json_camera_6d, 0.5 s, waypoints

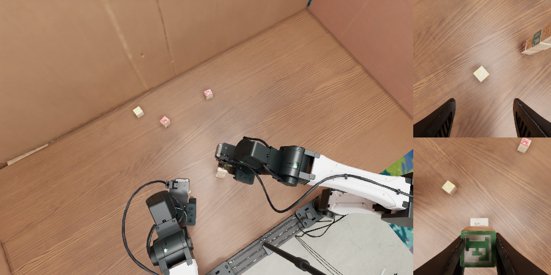R 70 85 755, -53 11 84, 25 -93 28, 29. L -79 194 754, 3 -20 98, 100 4 -2, 57. Camera 958, 0 -30 -95
{"right": {"position": [0.070, 0.085, 0.755], "rotation": [-0.808, -0.361, -0.466, 0.251, -0.926, 0.282], "gripper": 0.029}, "left": {"position": [-0.079, 0.194, 0.754], "rotation": [0.033, -0.980, -0.198, 0.999, 0.037, -0.019], "gripper": 0.057}}

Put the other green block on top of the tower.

{"right": {"position": [0.059, 0.094, 0.787], "rotation": [-0.841, -0.346, -0.415, 0.237, -0.927, 0.292], "gripper": 0.018}, "left": {"position": [-0.079, 0.194, 0.754], "rotation": [0.031, -0.980, -0.198, 0.999, 0.036, -0.020], "gripper": 0.056}}
